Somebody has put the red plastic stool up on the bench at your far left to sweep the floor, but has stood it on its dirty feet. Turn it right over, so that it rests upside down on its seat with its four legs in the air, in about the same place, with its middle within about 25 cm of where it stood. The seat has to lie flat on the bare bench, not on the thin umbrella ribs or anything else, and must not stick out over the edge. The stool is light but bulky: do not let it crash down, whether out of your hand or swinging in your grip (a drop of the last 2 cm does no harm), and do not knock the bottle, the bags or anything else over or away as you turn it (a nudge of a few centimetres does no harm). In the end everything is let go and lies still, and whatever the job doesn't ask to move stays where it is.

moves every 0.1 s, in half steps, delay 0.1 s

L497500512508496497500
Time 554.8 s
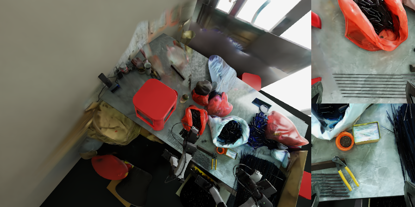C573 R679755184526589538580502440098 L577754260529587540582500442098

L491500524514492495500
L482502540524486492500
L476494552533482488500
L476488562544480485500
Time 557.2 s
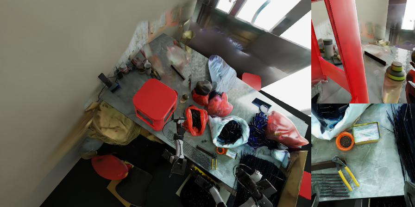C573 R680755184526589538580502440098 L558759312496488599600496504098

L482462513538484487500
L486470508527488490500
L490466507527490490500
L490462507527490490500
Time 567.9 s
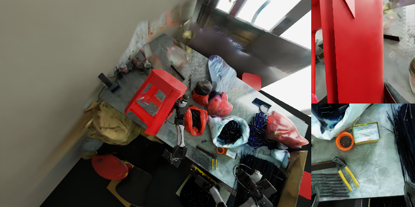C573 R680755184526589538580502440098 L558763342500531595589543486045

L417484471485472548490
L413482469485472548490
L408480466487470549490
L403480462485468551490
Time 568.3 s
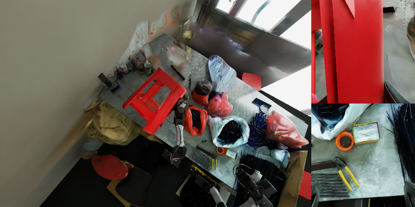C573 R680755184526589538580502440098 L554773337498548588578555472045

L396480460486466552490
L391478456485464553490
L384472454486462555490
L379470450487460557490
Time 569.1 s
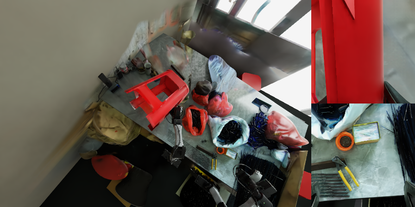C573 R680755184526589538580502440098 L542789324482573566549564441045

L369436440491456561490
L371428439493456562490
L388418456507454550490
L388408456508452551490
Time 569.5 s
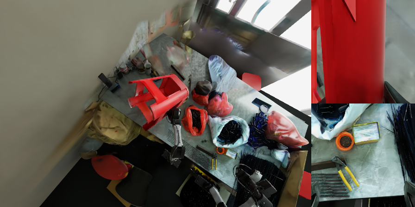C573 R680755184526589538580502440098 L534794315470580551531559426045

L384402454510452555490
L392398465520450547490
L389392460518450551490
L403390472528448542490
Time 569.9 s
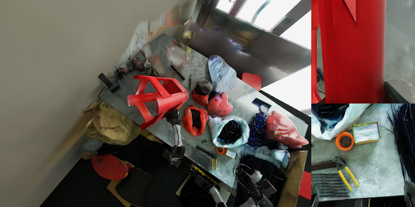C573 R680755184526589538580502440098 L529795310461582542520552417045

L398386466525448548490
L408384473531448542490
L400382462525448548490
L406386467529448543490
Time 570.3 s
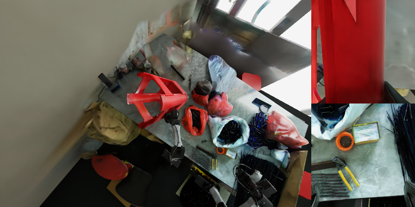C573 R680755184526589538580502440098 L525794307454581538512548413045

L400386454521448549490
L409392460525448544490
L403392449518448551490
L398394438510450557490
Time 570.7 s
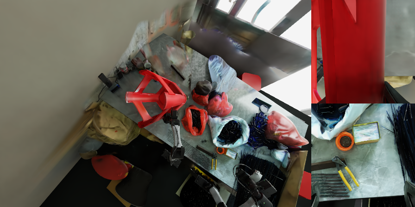C573 R680755184526589538580502440098 L521791305447578534507544411045

L406398443515450554490
L404404434508450558490
L401410426503452562490
L401414419497454567490
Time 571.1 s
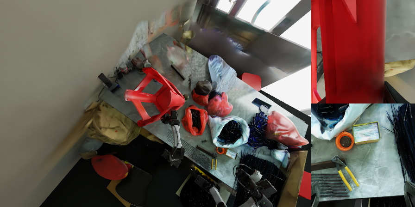C573 R680755184526589538580502440098 L515788302437572529499537407045

L402420413492454570490
L404430409489456573490
L410438407486456572490
L419448410486458569490
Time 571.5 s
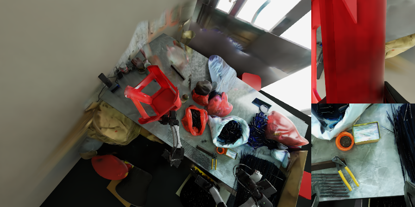C573 R680755184526589538580502440098 L508784297424561521493525403045

L427458414487460567490
L438466422489464560490
L447472427493466555490
L456490436500468544490
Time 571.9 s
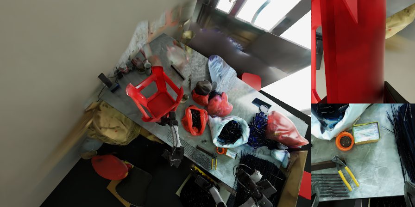C573 R680755184526589538580502440098 L503783293413548514491512401045

L462508441506468535490
L467518445510470530490
L471524447508470528490
L472518448506472525490
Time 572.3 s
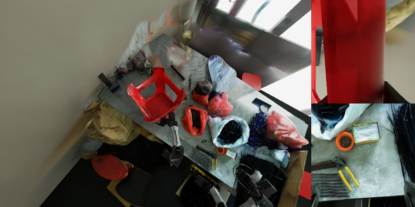C573 R680755184526589538580502440098 L501785292411543513491513401045

L474520447505472524490
L475524449504472522490
L475522449504472522490
L475524446498474521490
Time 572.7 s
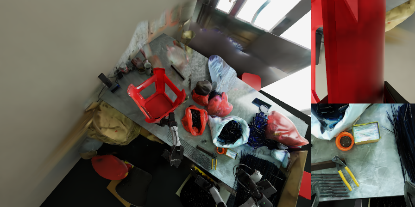C573 R680755184526589538580502440098 L501787292410542513492514401045

L477528445494474519490
L477530442490476517490
L477524445494474519490
L478518447499474518490
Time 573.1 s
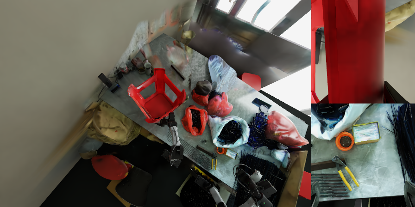C573 R680755184526589538580502440098 L501787292410541513492514401045

L477518445499474518490
L478518447499474518490
L477520445499474518490
L478518447499474518490
L478518447499474518490
L478518447499474518490
L478516447499474518490
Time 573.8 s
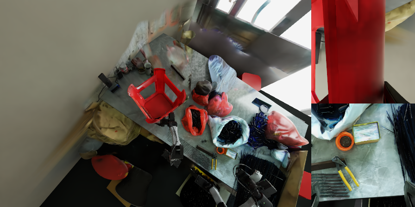C573 R680755184526589538580502440098 L501788292409540513493515401045

L481510450497476517490
L484502455498480514490
L492498462499486508490
L495498466499488508490
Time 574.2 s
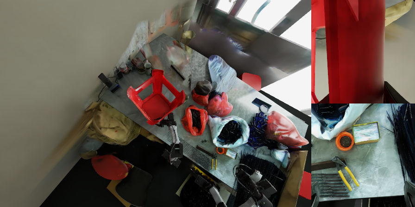C573 R680755184526589538580502440098 L499790289407537508498514401045

L496498471499490508490
L495498474500490507490
L497498480499492506490
L498498484499494506490
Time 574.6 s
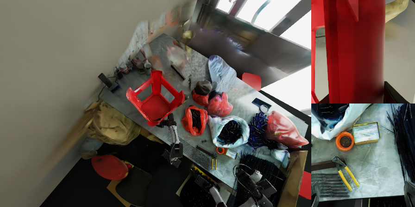C573 R680755184526589538580502440098 L498790287407535504501514401045

L498498491
hold
hold
hold
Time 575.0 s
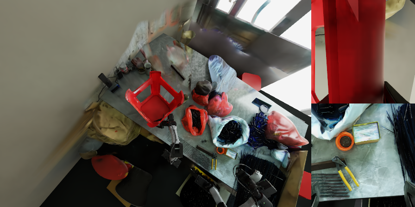C573 R680755184526589538580502440098 L498790285406535503502514401045

hold
L500498503500502503540
L500498503498502501540
L501500504500502500540
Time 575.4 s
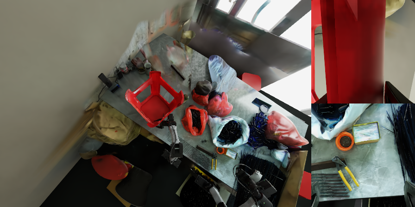C573 R680755184526589538580502440098 L497789284405531501503514401082

L507504510500504493516
L507508510500504490512
L507508510500504490505
L507508510500504490500
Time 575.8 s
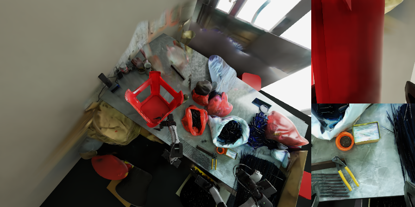C573 R680755184526589538580502440098 L497788284405530501503515401097

L507506510500504493500
L506504508501504494500
L524504502498502494500
L542506496495502494500
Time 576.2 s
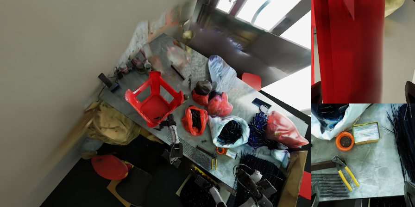C573 R680755184526589538580502440098 L498790285406533502503514401097

L567500493498500497500
L582498487500498500500
L585492475501498502500
L583488461501500502500
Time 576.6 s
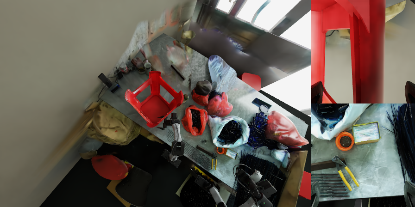C573 R680755184526589538580502440098 L511790288407535506499515401097

L560486456
L546482451500500503500
L535480452500502503500
L529480452497504502500
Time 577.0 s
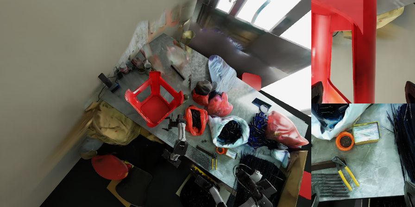C573 R680755184526589538580502440098 L521788284407535509497516401097

L519480454
L511474455
L505472456500500503500
L502474456
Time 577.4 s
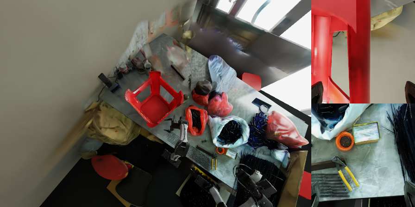C573 R680755184526589538580502440098 L525787281407535511495515401097

L504476458
L503478463
L500478463500500503500
L499478461
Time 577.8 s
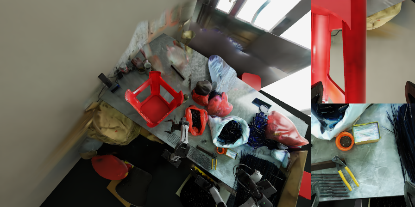C573 R680755184526589538580502440098 L526786278407535511494515401097

L499476461
L498478467
L496482471
L494484475
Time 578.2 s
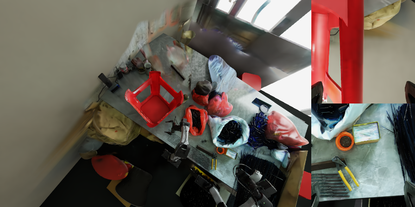C573 R680755184526589538580502440098 L527785276407535512494516401097

L493484478
L493484478
L493484478
L494486482
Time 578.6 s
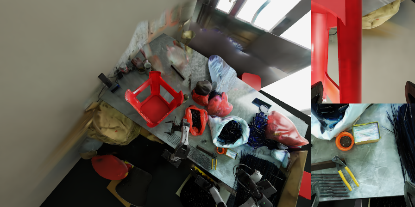C573 R680755184526589538580502440098 L526784275407535511494515401097

L497490490
L499496496
hold
hold
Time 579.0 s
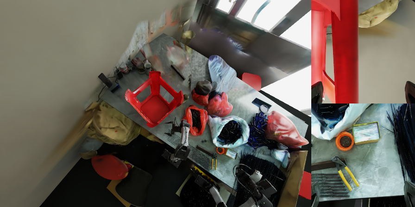C573 R680755184526589538580502440098 L526783273407535511494515401097

hold
hold
hold
hold
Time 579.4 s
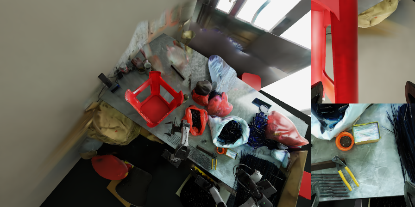C573 R680755184526589538580502440098 L526783273407534511494515401097

hold
hold
hold
hold
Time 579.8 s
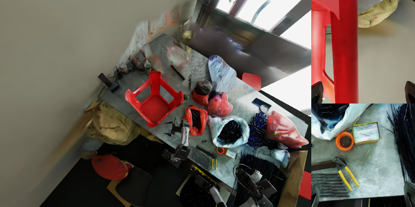C573 R680755184526589538580502440098 L526783273407534511494515401097

hold
hold
hold
hold
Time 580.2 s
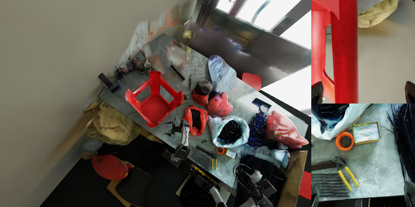C573 R680755184526589538580502440098 L526783273407534511494515401097

done
